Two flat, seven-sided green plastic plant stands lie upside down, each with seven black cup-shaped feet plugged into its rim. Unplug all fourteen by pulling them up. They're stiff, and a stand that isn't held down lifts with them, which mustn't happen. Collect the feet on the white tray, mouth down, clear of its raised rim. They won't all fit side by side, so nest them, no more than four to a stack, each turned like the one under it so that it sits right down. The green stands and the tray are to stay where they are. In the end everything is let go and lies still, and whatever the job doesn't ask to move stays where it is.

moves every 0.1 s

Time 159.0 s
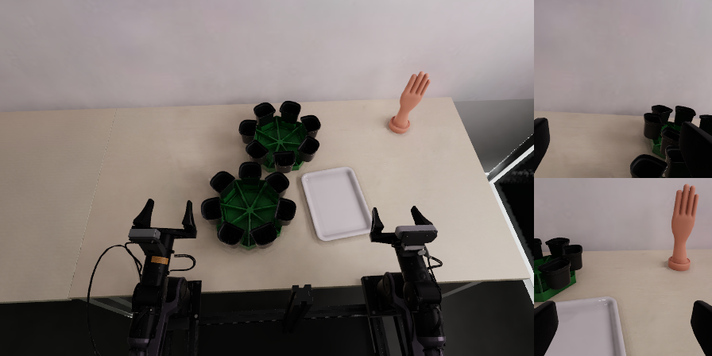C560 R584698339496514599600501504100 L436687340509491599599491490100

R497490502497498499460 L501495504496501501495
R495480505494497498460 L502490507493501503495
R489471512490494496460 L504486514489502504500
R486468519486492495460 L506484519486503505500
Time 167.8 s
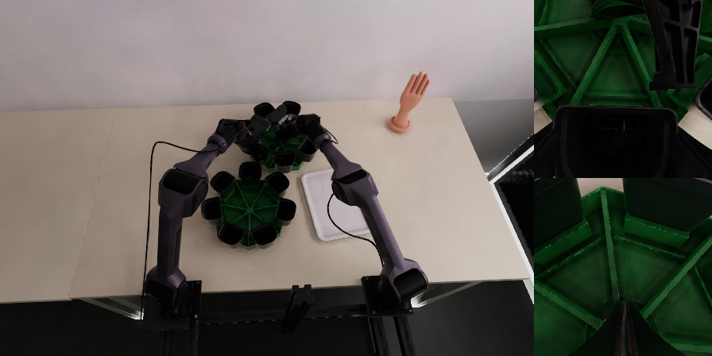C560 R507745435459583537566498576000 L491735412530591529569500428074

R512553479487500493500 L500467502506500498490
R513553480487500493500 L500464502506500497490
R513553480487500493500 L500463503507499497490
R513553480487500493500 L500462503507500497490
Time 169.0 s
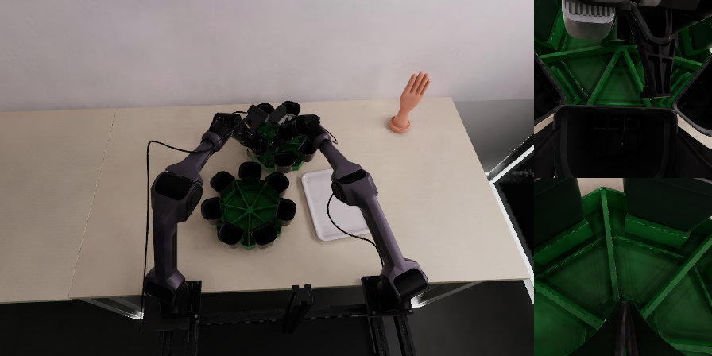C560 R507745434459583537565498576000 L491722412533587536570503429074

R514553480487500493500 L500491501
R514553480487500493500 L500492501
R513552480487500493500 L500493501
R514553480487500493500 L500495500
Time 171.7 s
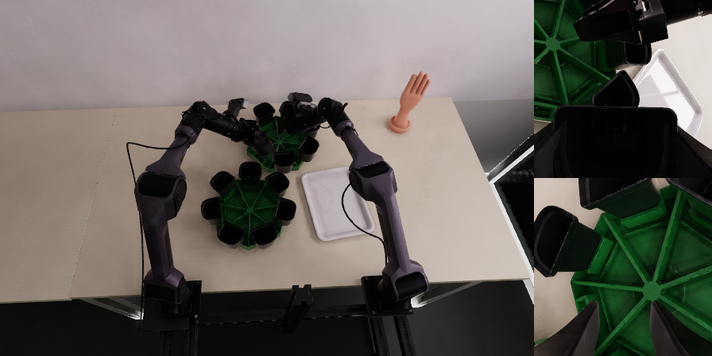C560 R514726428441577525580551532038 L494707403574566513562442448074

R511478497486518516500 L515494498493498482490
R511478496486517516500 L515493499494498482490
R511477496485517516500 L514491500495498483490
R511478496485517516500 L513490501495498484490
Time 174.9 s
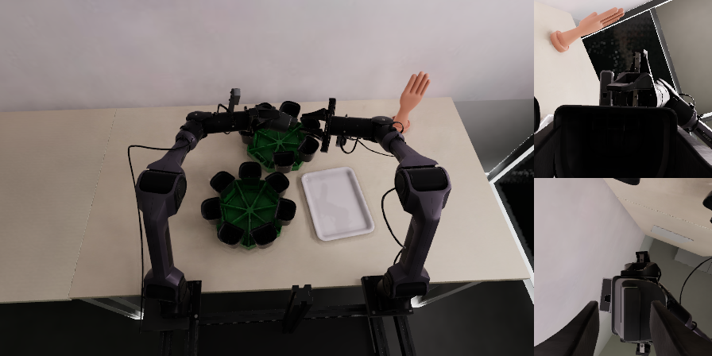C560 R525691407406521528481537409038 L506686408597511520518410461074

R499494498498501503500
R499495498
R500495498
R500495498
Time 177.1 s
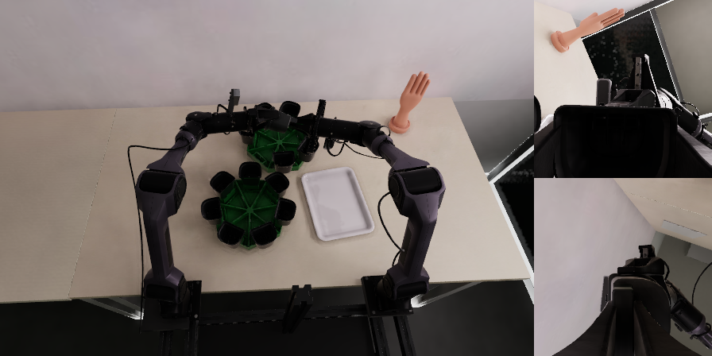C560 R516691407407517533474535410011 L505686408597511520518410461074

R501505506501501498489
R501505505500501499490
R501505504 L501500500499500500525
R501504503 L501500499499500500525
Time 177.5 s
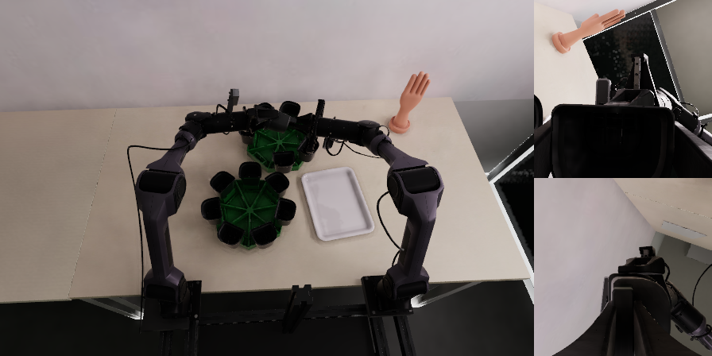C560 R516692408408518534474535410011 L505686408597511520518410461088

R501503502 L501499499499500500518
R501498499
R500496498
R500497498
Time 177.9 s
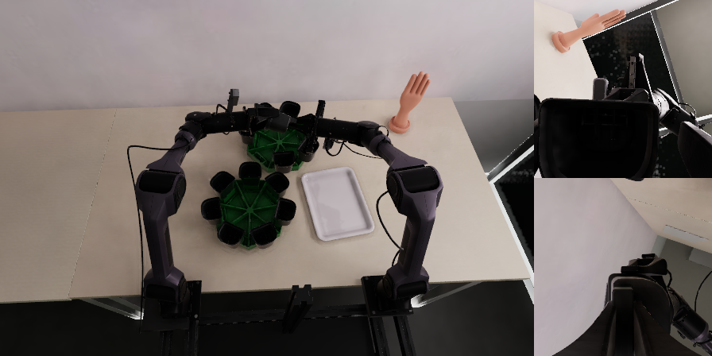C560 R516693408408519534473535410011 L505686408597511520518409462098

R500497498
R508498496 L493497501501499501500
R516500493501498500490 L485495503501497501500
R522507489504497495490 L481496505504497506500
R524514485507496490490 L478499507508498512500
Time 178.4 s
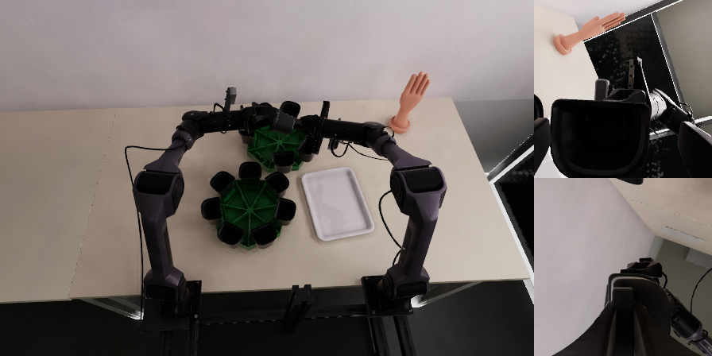C560 R521694407408520533476538411011 L502685408597513522521410461098

R520518482510494485490 L483504508511500516500
R516518481511492482490 L487506510514500518500
R514517481512492481490 L490509512514500519500
R513517482512492480490 L490512515515500519500
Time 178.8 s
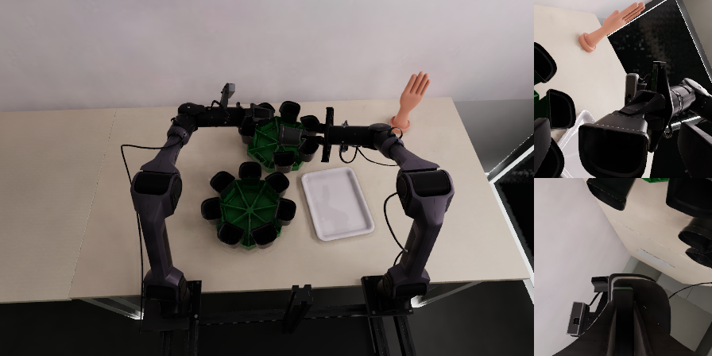C560 R526699401410533528492551415011 L499687410594527522534421449098

R514518484513492480490 L490516517514500519500
R516519486513492480490 L492520518513501518500
R517519487513492480490 L492525519512501518500
R518518487513492480490 L493526520512501518500
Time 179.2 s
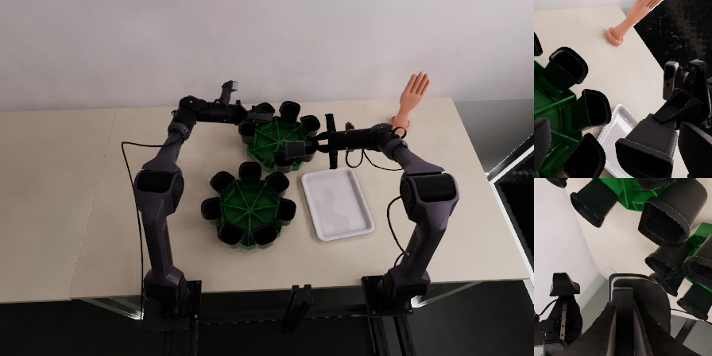C560 R530704397415546525510561422011 L497691414589539524545434440098

R518517488513492480490 L492527521511501518500
R518516489513492480490 L491527522511500518500
R519516490513491480490 L491528522510500517500
R518515490513491480490 L490528522510501517500
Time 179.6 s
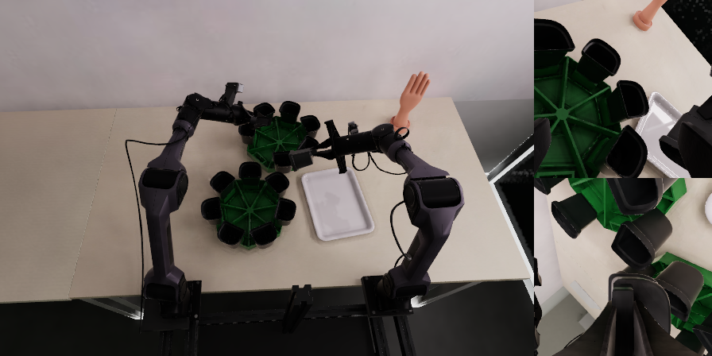C560 R536709393424561523534567435011 L494700419581553526554451432098

R518514490513490481490 L490528522510501516500
R517514491513490481490 L490527521509501515500
R517513492513489481490 L490526521509501514500
R517512492513488481490 L490525521509501514500
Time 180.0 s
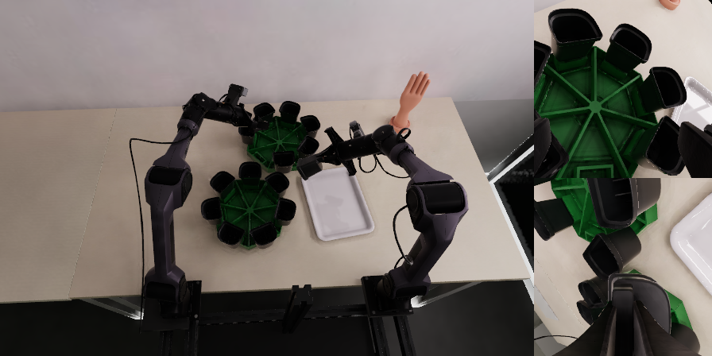C560 R541713390435572523555566449011 L492709424573563528559465427098

R516510493514488481490 L490523520509501514500
R516509493514488481490 L490521520508500513500
R516508494514487481490 L490519519508500512500
R516508495513487481490 L489517519508500512500
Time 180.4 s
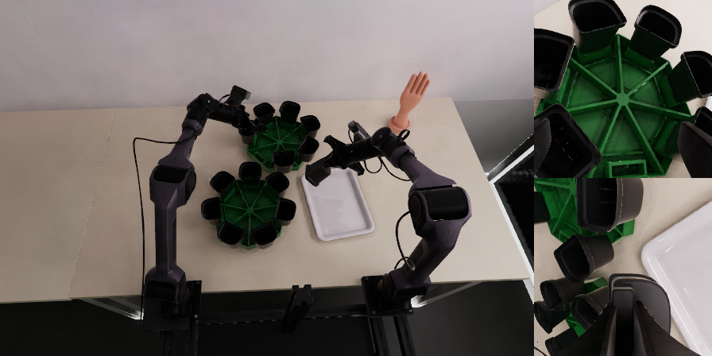C560 R546716387446580525573560467011 L489715428565570531561477424098

R515507496513486482490 L490515518508501511500
R515506497513486482490 L490513517508501511500
R514505497513486482490 L491511516508501510500
R514504498514486482490 L491509516507500509500
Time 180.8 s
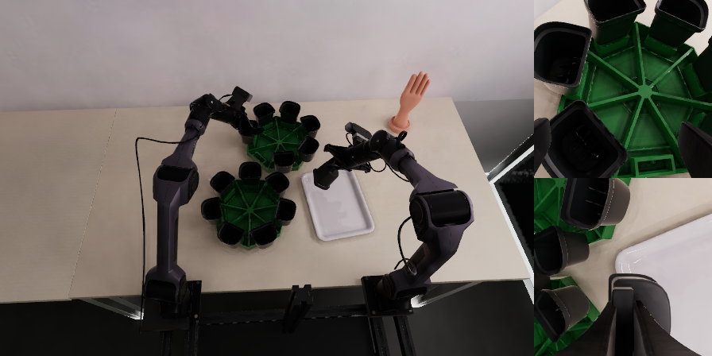C560 R551717386457586527587548486011 L487720431558574533561487422098

R513503498514485483490 L492507515507500507500
R512502499514485483490 L493505514506500506500
R511502500513484483490 L494503512506500505500
R511501501513484483490 L495502511505500504500
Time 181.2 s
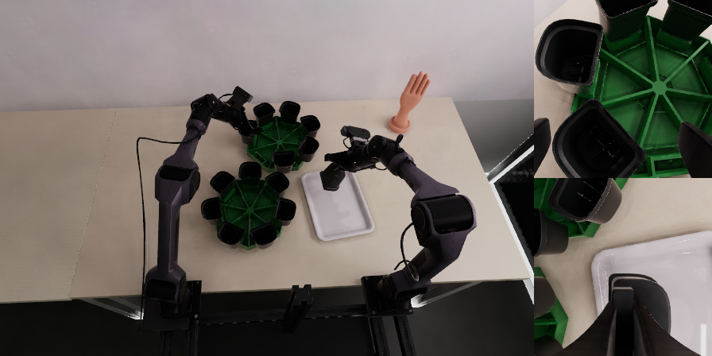C560 R554718385467589532594532507011 L485721433555576535561493421098

R510501502513484483490 L496502509505499504500
R509501502514484484490 L496501509505499503500
R507502503514484484490 L497501508504499503500
R507503503513483484490 L497502507503500503500
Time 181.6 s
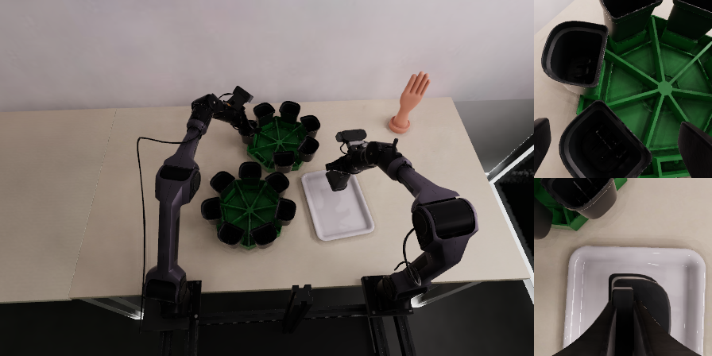C560 R557720385476590537595514527011 L485722434553576537561496421098

R505504503511487487490 L497502506503500503500
R503505503509490491490 L497501506503500502500
R501506503507493494490 L497501505
R500503503506495496490 L498501505
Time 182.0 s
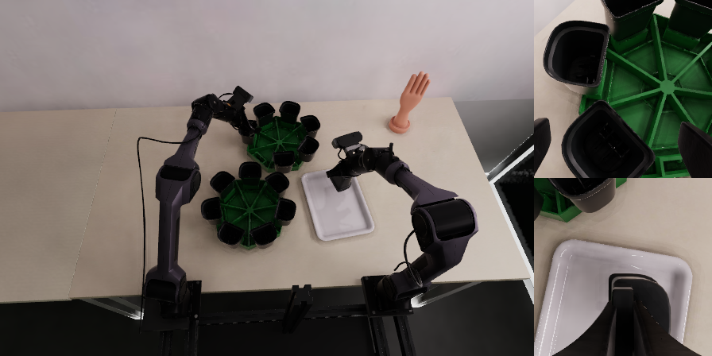C560 R559722385481589541593503537011 L485722435553576537561497421098

R499501503504497498490 L498501505
R499500503503498499490 L498500504
R499500502503499499490 L499499503
R499500502 L499499502
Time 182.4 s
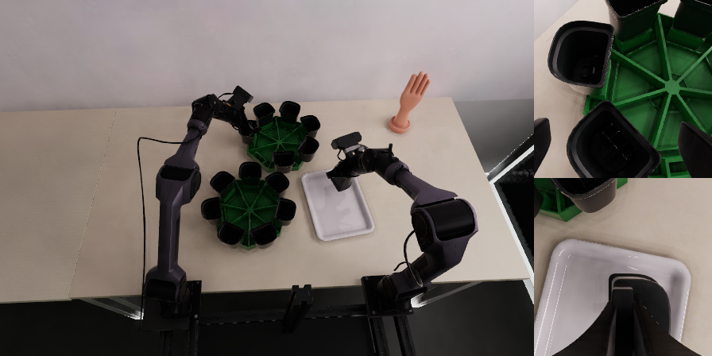C560 R559722385481589542592501539011 L484722436552576539561499421098

R499500502
hold
hold
hold
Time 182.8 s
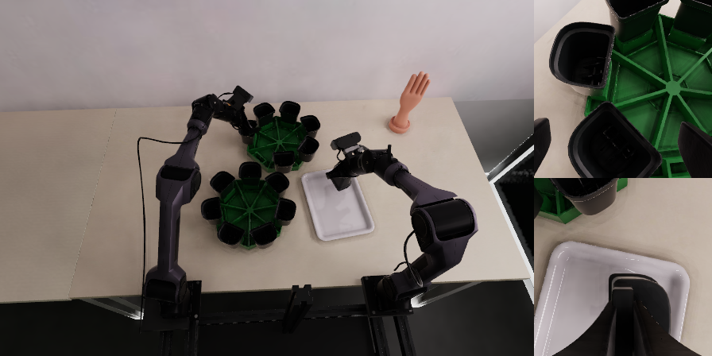C560 R558722386481588543592500540011 L484722436552576539561499421098

hold
hold
R501502499499500500490
R502504498498500499490
R502511498
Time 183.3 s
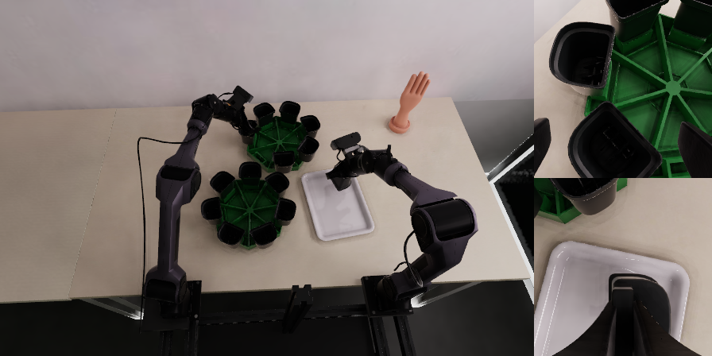C560 R559722386482588543592500540011 L484722436552576539561499421098

R502517498497500499490
R501517498
R501517499
R500516499
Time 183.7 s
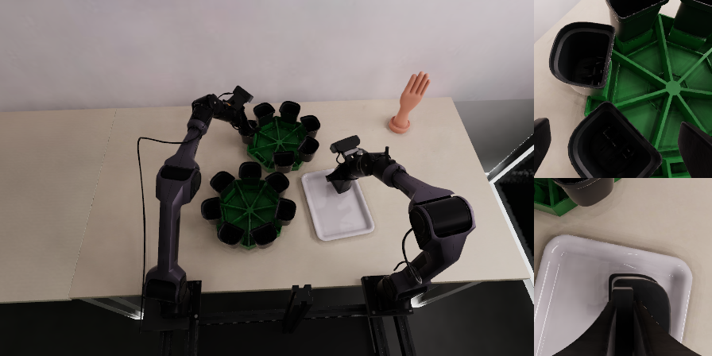C560 R559726385483589542592499539011 L484722436552576539561499421098

R500516500
R500513500
R499512500
R499512500
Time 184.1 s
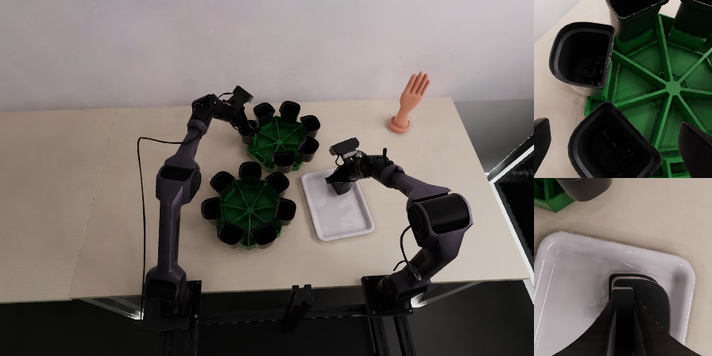C560 R559729385483589543592499539011 L484722436552576539561499421098

R500512499
R500512499
R499512499
R499509499
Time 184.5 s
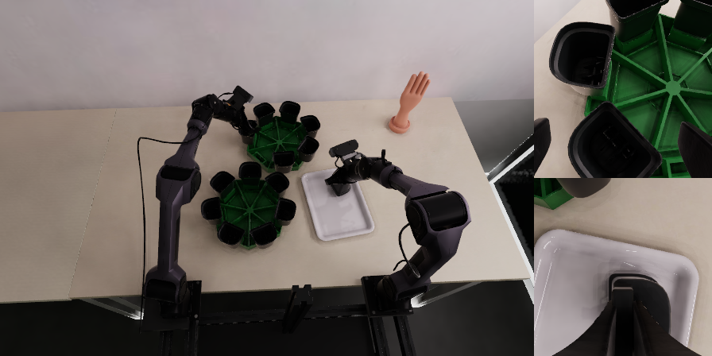C560 R559731385483589543592499539011 L484722436552576539561499421098

R500507499
R500506499
R499506499
R500506499
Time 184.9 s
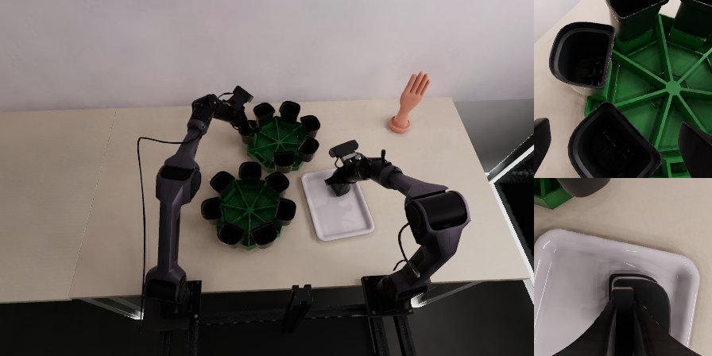C560 R559732385483589543592499540011 L484722436552576539561499421098

R500505499
R500504499
R500503499
hold
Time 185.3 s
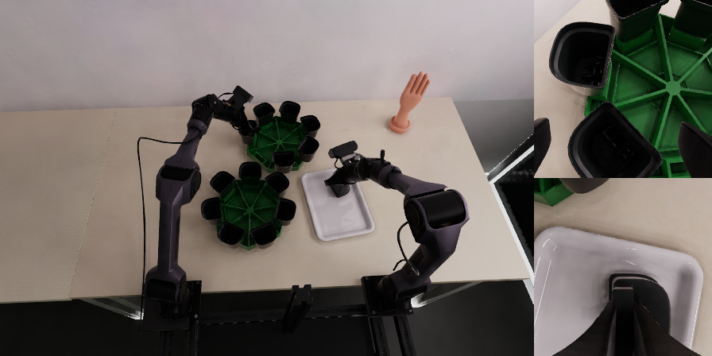C560 R559733385482589541592500540011 L484722436552576539561499421098

hold
hold
hold
R500500500500500499520
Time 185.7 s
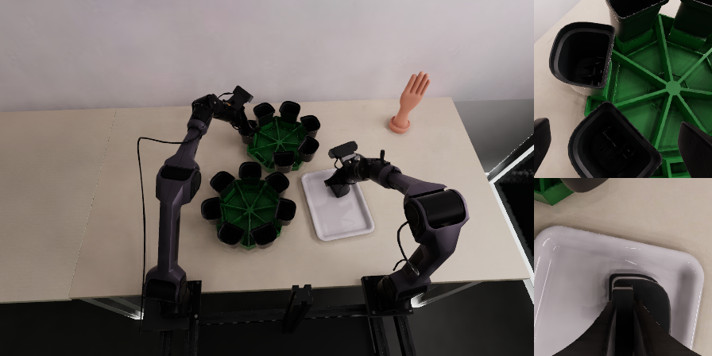C560 R559733385482589541592500540013 L484722436552576539561499421098

R500500500500500499520
R501492499500500500515
R501485498
R502468494
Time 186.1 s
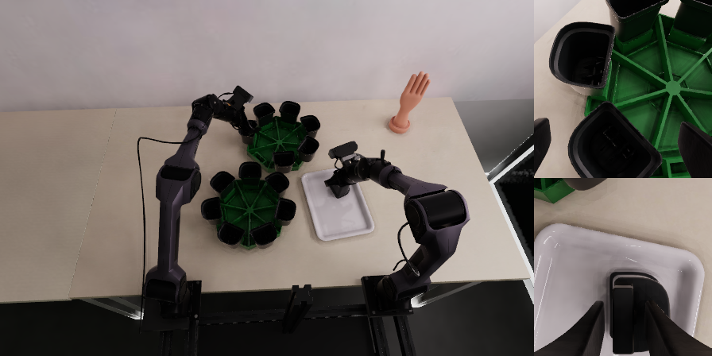C560 R559732384482590540592500540029 L484722436552576539561499421098

R503451492
R495445507502500499500
R487447522502499499500
R481462532502499498470
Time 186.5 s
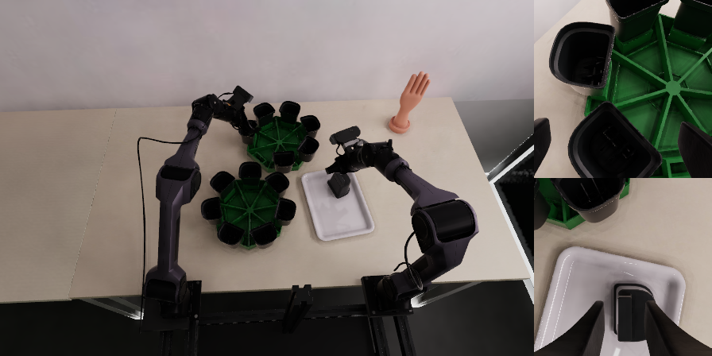C560 R556715388482588543591499541023 L484722436552576539561499421098

R477477533502498498470
R476490532500499498484
R485496520
R483497521500500498500
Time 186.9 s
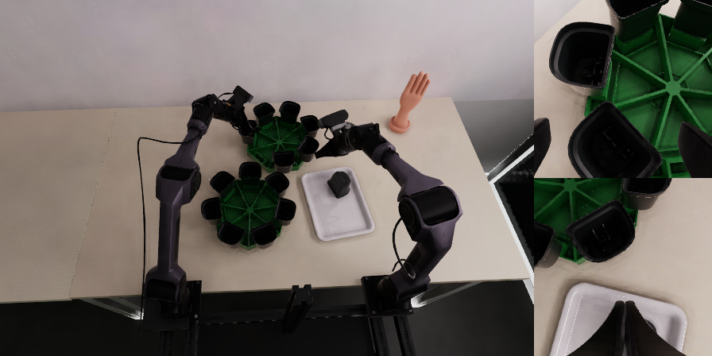C560 R549712398482588544591498542000 L484722436552576539561499421098

R480498524501499498500
R474499530
R471501530502499498500
R471504529
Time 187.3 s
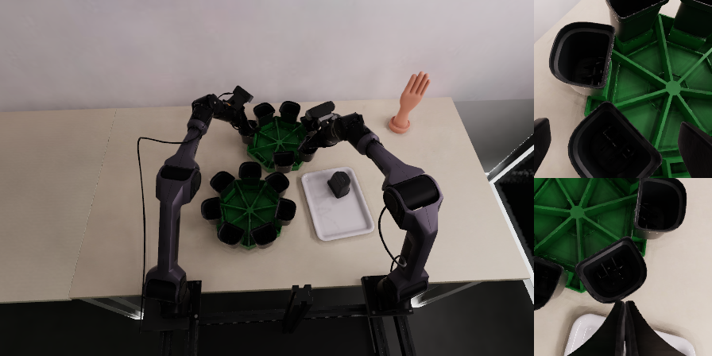C560 R540713408482588545590496544000 L484722436552576539561499421098

R471505529502499498500
R470507527502499499500
R469509526503499499500
R468510524
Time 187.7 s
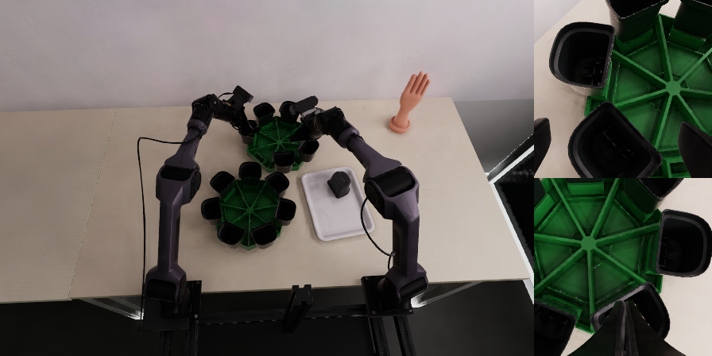C560 R529717418482586547589494545000 L484722436552576539561499421098

R469511521502500499500
R472510518502500499500
R477508514
R481505511502501499500
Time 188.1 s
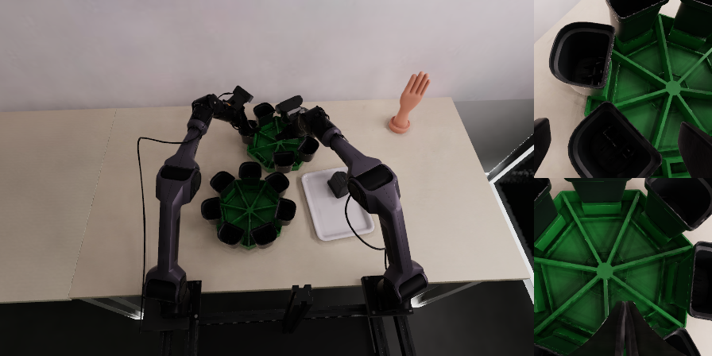C560 R519722423481586548588493546000 L484722436552576539561499421098

R485503509
R488501507502501499500
R491501505
R493500504
